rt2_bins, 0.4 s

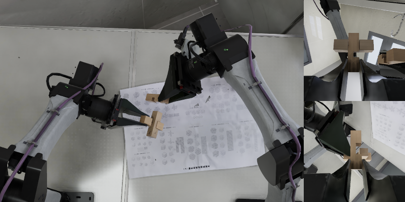R 301 14 184, -25 71 -66, -14 -70 -70, 19. L 240 70 167, -23 -92 -31, 97 -21 -9, 19. Camera 146 42 1028, 17 1 -99, 4 -100 0

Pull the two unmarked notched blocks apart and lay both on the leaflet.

0 128 106 103 95 82 135 255 128 128 128 128 128 128 255
